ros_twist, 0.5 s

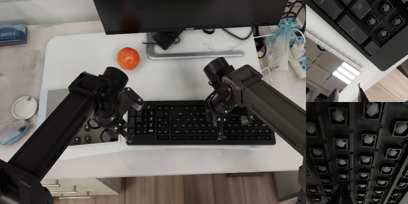R 317 -91 25, 0 24 -97, -100 2 0, 0. L 275 185 63, -4 2 -100, -69 -72 2, 24. Camera 5 7 867, 40 7 -91, 0 -100 -8

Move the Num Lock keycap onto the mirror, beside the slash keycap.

right_twist: {linear: {x: 0.001, y: 0.000, z: 0.000}, angular: {x: 0.00, y: 0.00, z: 0.00}}
right_gripper: {position: 0.000}
left_twist: {linear: {x: 0.009, y: -0.105, z: 0.001}, angular: {x: 0.03, y: 0.02, z: 0.48}}
left_gripper: {position: 0.023}
